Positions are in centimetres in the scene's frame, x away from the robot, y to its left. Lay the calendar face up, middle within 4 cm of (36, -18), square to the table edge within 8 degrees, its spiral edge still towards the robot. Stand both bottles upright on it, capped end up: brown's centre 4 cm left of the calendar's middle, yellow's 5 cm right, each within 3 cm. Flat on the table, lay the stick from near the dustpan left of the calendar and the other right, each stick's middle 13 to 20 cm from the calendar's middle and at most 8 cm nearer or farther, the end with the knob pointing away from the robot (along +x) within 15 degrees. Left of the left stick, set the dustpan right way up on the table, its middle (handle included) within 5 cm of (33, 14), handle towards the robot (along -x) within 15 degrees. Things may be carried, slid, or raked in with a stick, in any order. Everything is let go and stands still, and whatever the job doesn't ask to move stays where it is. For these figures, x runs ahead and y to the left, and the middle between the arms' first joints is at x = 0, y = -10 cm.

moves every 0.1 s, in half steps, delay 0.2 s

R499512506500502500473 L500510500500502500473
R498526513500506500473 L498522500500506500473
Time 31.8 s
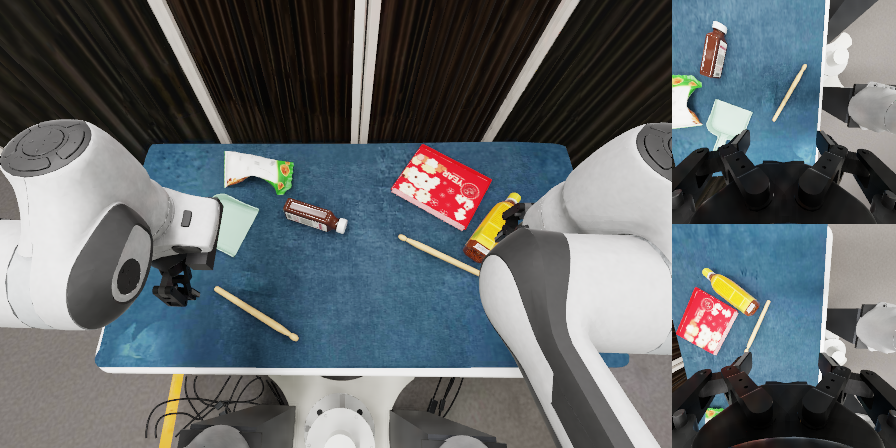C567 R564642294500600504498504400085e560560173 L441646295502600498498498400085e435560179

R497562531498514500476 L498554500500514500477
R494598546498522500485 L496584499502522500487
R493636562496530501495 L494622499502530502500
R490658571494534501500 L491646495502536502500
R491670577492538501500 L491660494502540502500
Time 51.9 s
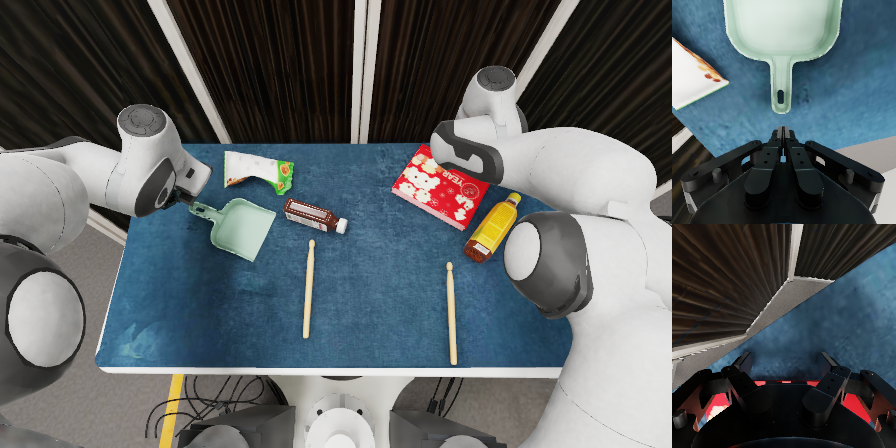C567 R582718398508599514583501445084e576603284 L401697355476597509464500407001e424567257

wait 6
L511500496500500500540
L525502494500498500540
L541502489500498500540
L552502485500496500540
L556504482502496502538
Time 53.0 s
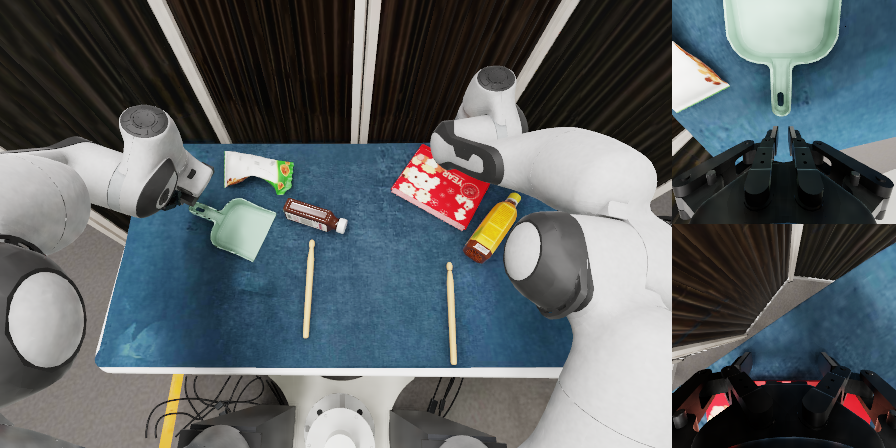C567 R582718398508599514583501445084e576603284 L402698354476597509464499407019e424566257

L557504480502494502529
L544524484502494502519
L530544489502494502510
L508562497
L491580508
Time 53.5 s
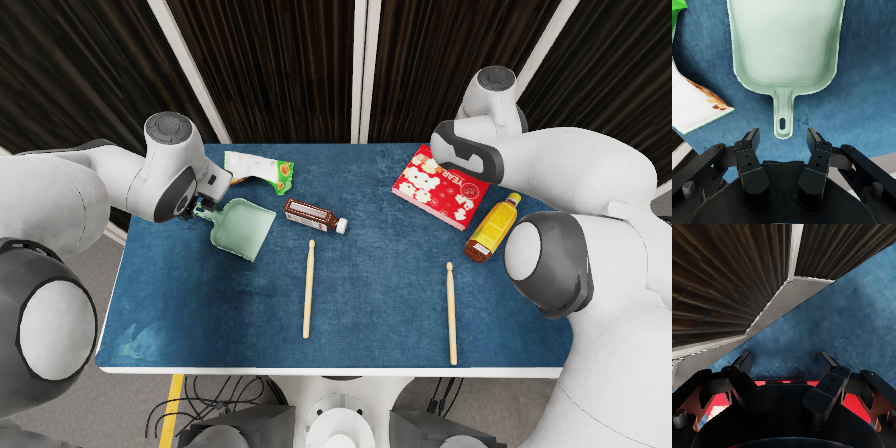C567 R582718398508599514583501445084e576603284 L412700351477597507465499406062e427566258

L487576517506498501500
L485566521506498501500
L492544524506498501500
L497524529506498501500
L499512531508500501500
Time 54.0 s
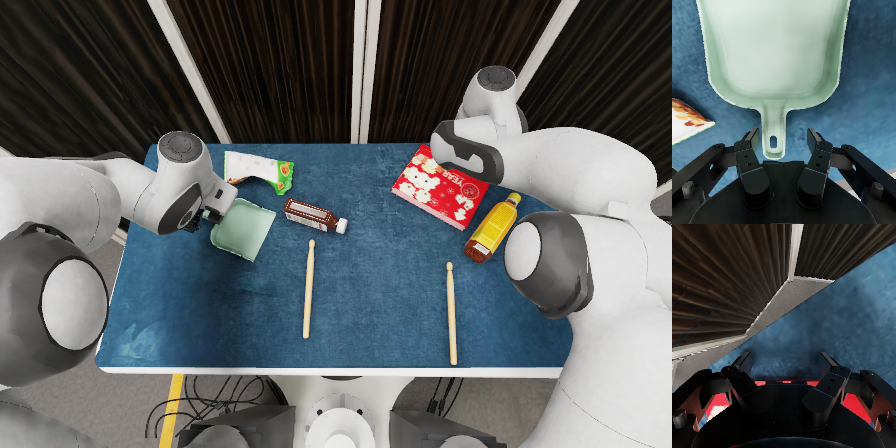C567 R582718398508599514583501445084e576603284 L411711348476597506466497406062e426569262

L501508528508500501500
L499508527506500501460
L498510525506498501460
L500510520506498499460
L500510514504500499460
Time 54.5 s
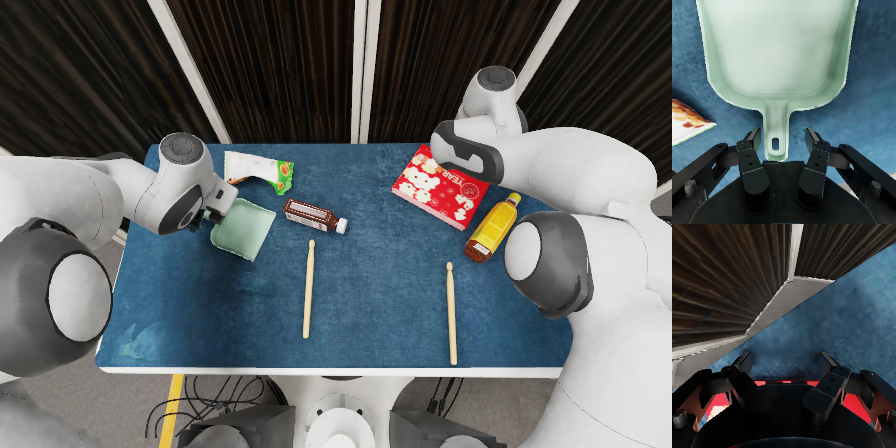C567 R582718398508599514583501445084e576603284 L411712350476597507466498406048e425571264

L499508508502500500462
L498504502500500500471
L500504500500500500471
L502504500500500500471
L502504498
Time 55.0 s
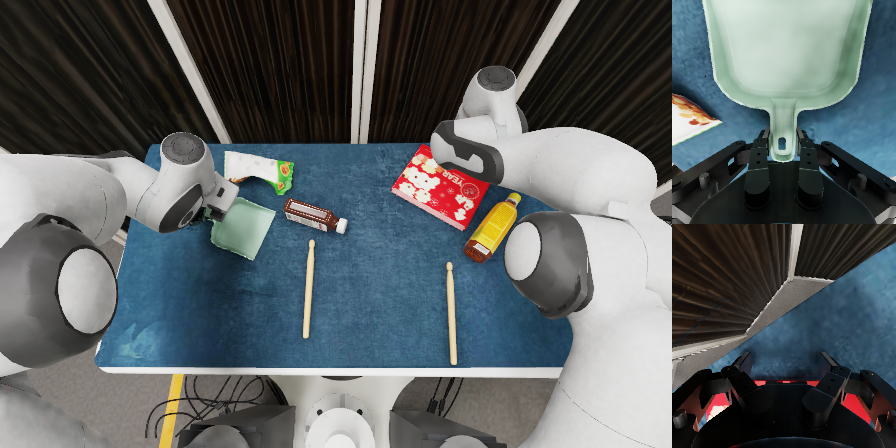C567 R582718397508599514583501445084e576603284 L411712352476597509466500406029e426572265

L502504498
L502504498
L502504498
L502490498
L502476498
L502444498
L502410498
L501400496
L498398488
L495420481494502501490
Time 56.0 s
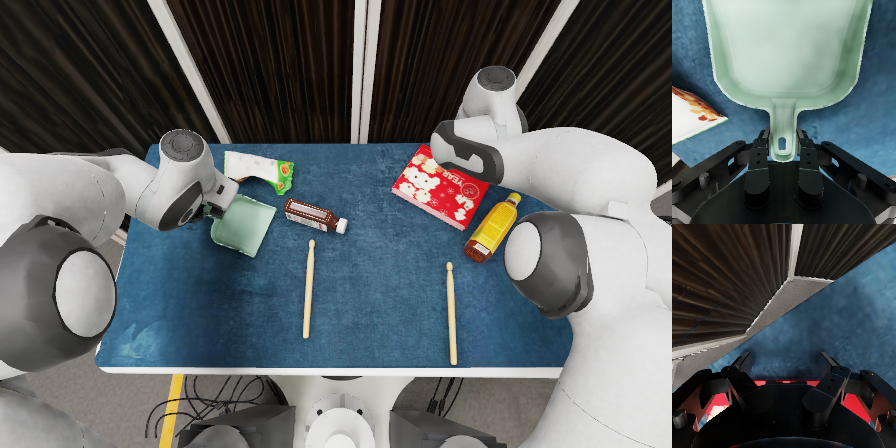C567 R582718397508599514583501445084e576603284 L412709354476597510467502406029e426571264

L497444472492502501490
L499464470492502499490
L500474467492502499490
L500476467492502499490
L501474469492502499490
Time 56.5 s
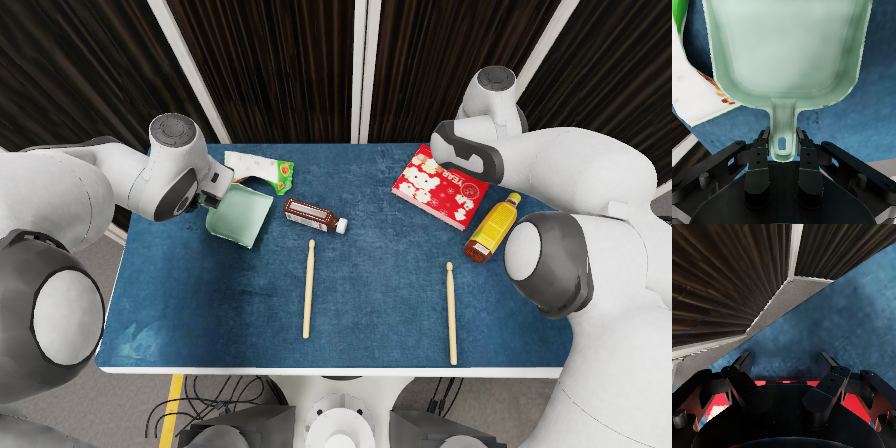C567 R582718397508599514583501445084e576603284 L411701356475596512467503406029e427567259

L499472474494502499490
L499476482
L500482490
L499494494
L502502500
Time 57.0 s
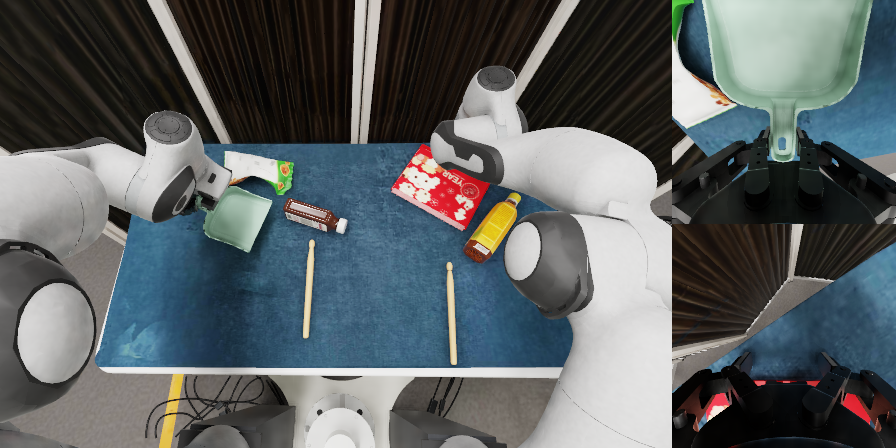C567 R582718397508599514583501445084e576603284 L411698352476597509466500406029e427565256

L500506502
L501508504
L501506506
L499506506
L499506508
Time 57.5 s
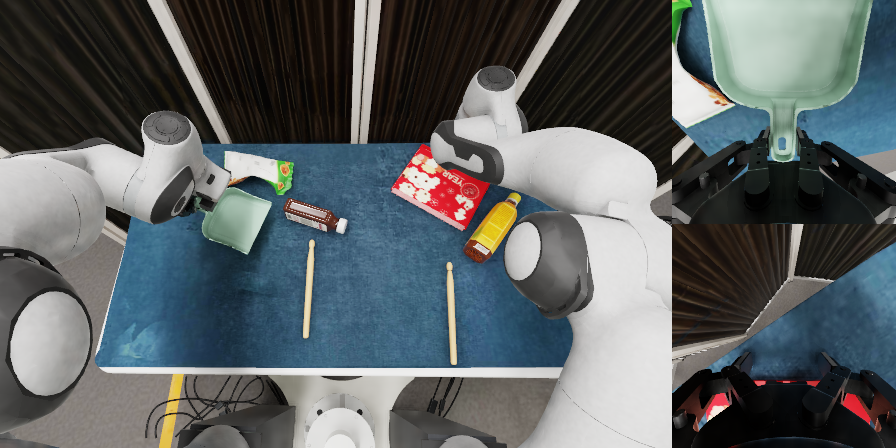C567 R582718397508599514583501445084e576603284 L411697351476597509466500406029e427564255

L499506508
L499506508
L499504508
L499502508
L499502508
L499500506
L501500504
hold
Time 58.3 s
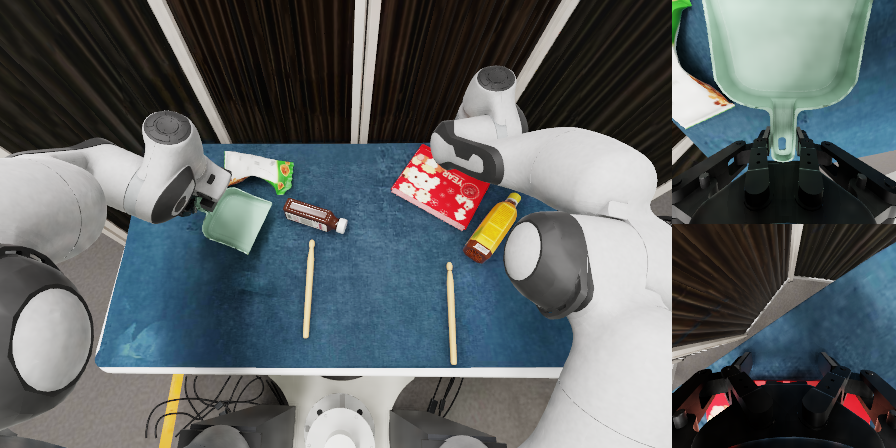C567 R582718398508599514583501445084e576603284 L411698351476597508466500406029e427565256

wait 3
R497498492 L501492496
R491496485 L503486493
R481494463498506500500 L509466480
R474492442496512501500 L513444467500498500490
R460492420494518503500 L521428433500482502490
R449490405494522503500 L527418400498466502490
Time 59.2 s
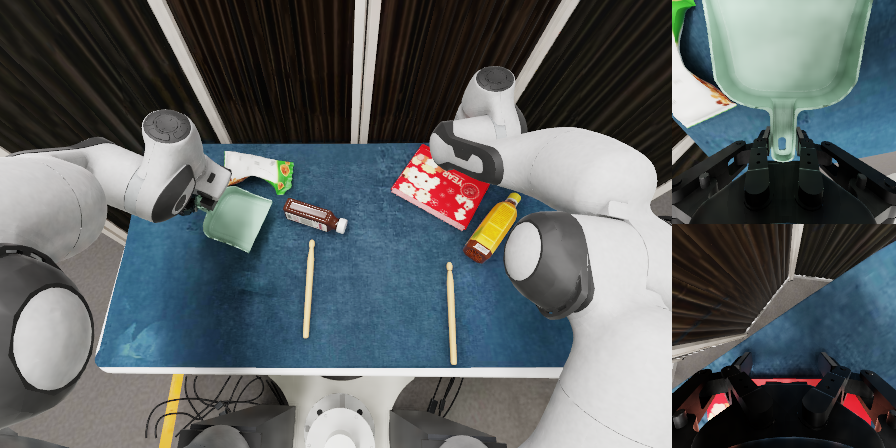C567 R580718395508599512583500444084e576601283 L412697352477597509467501406029e428564254

R435490398497518505500 L534434370497442505490
R425492395497514505500 L539452353497422505490
R419492398497504505500 L544472348497410505490
R416492403497498505500 L545486350499406504490
R415492409499490504500 L541490353499404504490
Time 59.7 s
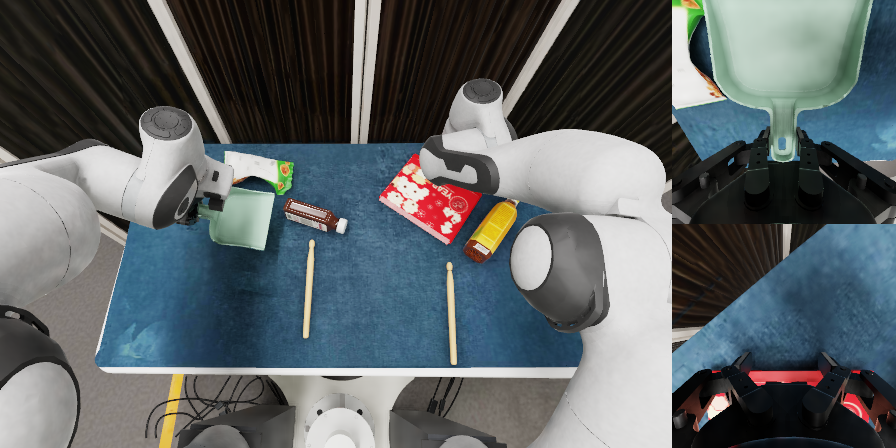C567 R571718384507599508579499439084e574594280 L417688339476597501496500400029e432558243

R413494412499484504500 L540492355499402504490
R416494413498480502500 L538490357499402504490
R420492413498474502500 L536488360501402506490
R425492410498472502500 L539488361501402506490
R431492407498474502500 L538488359499402506490
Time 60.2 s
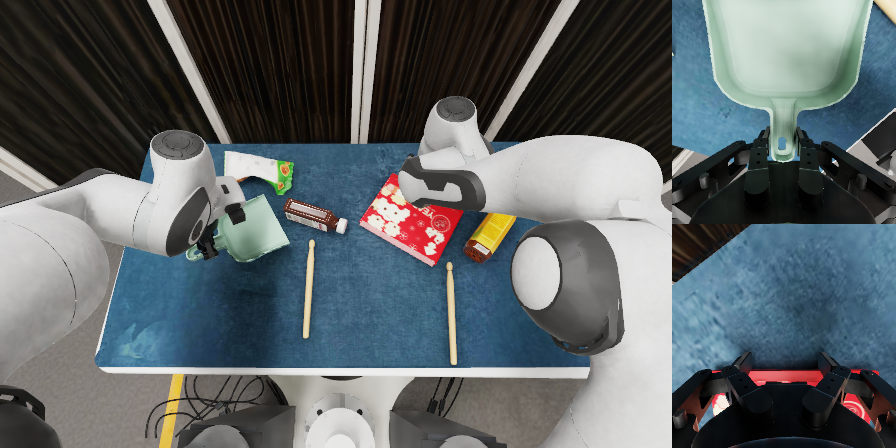C567 R553718369503600505586500449084e569586275 L427689314482597484559498420029e437554231

R440492401498476502500 L538490359499402506490
R445492396498480502500 L539492361499402506490
R450492391496482503500 L536514368501408506490
R454492388496484503500 L532536372501412508490
R454492390496480501500 L522568403501438508490
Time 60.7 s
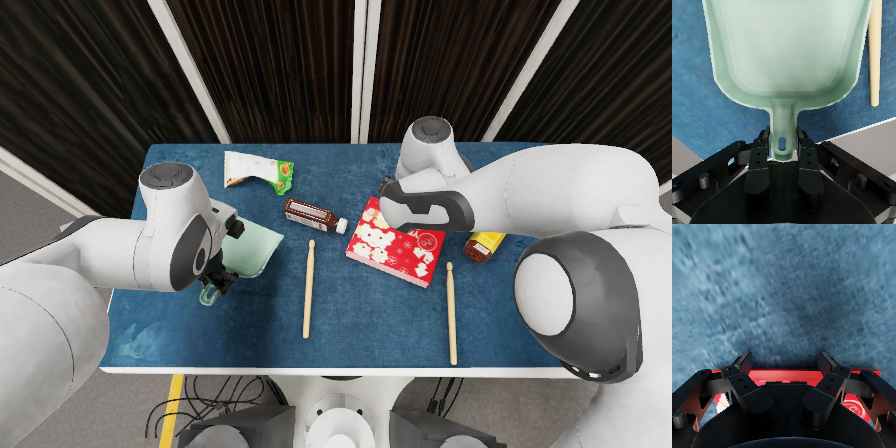C567 R541718356501600502592500461084e567580271 L434690295493597475593497464029e440552221

R455494392498478502500 L513594435503460508490
R449494395500470500500 L506596462503478506490
R444494400502464500500 L507592481500488502490
R445494404502462500500 L505572491500494502490
R448494410502462502500 L499556496
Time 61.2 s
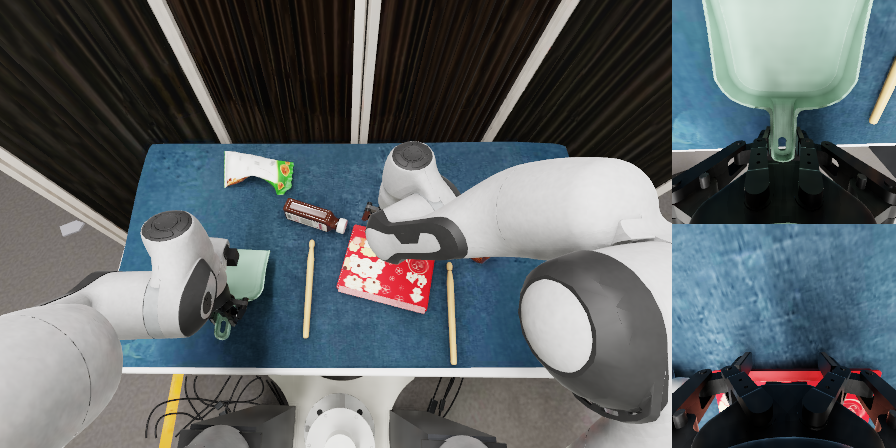C567 R530718340500600499597500476084e564575266 L437702281500597475600499495029e440553221

R465496427502470502500 L497540496
R480498443504478501500 L496530499
R496498464504488499500 L496518501
R504496477504494499500 L496510501
R507496484 L494506503501500504527
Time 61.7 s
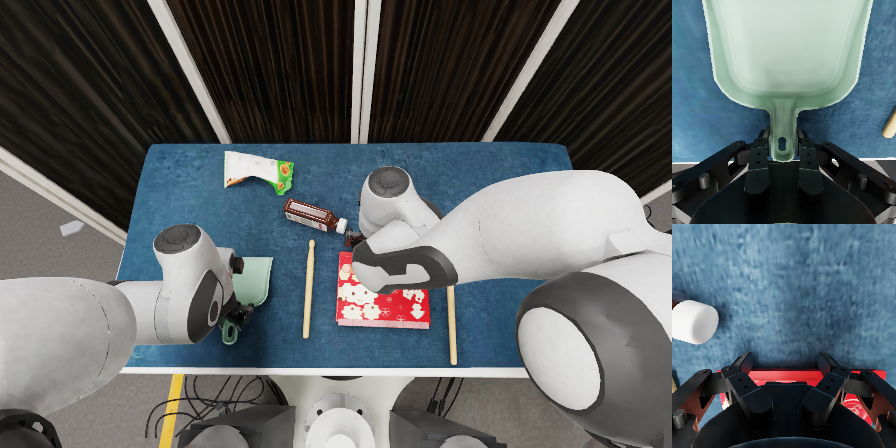C567 R520718327500600498600500497084e561572262 L438711280501597474600498497029e438554232

R508496486 L494504503501500504527
R508496486 L494502501501500504527
R508496486 L496504499501500504519
R508496488 L496504499501500504509
R509498492 L498504498
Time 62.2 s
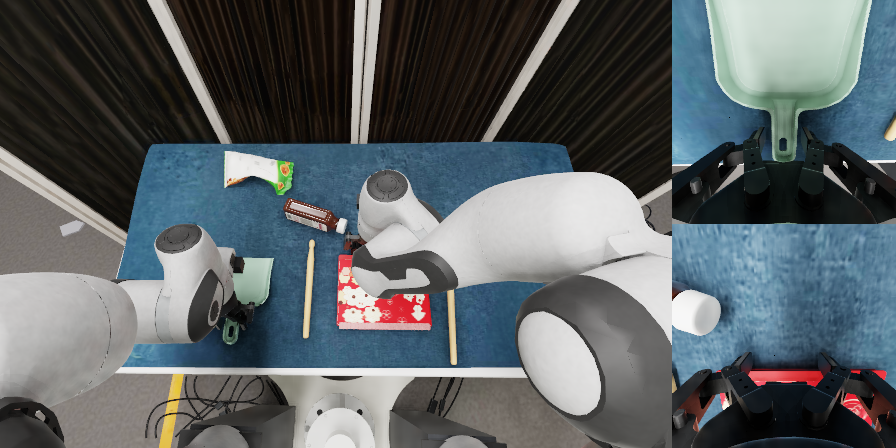C567 R520718326500600499600500499084e561571262 L438712281500597474600499497052e437555233

R505498495
hold
hold
hold
hold
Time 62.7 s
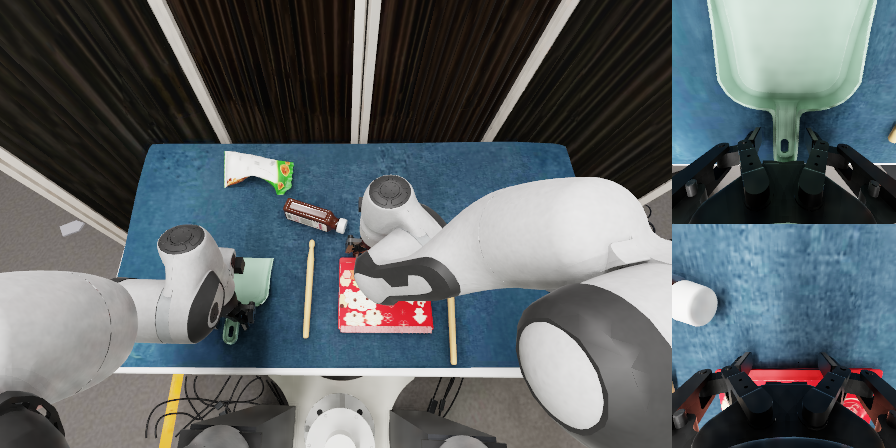C567 R521718325500600500600500499084e560570260 L438713281499597474600500497056e437555234

hold
R498502502
R496502503
R496502503
R496502503
R496502503
R496502503
R496502503
R496502503
R496502503
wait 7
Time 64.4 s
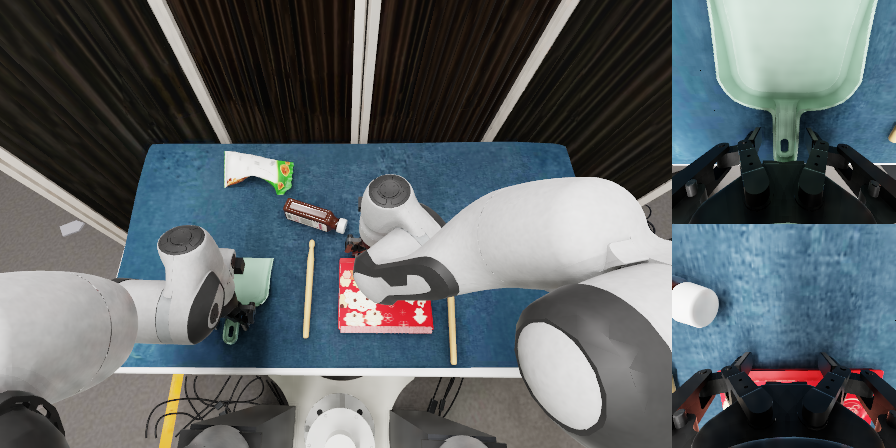C567 R521718325500600500600500499084e560570260 L438713281499597474600500497056e437555234

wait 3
R503484506 L500484500
R504468510 L500470500
R506426525498502500500 L512434510498510500514
R512386534 L524402520496522499514
R553366546494510499500 L556400555492554499511
